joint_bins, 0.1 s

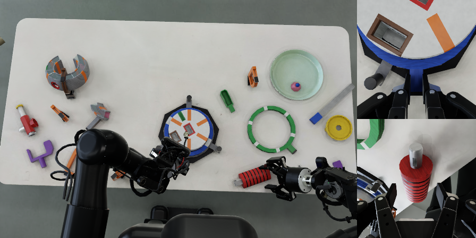R joints 71 -55 -44 91 13 26 -1, 242 -247 56, 9 58 -81, -87 -34 -34, 66. L joints -95 -5 46 -99 22 14 30, 291 53 47, 30 -15 -94, -46 -89 0, 18. Camera 140 29 1358, 21 1 -98, 5 -100 0

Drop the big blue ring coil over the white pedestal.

128 128 128 128 128 128 128 195 128 128 128 128 128 128 128 89
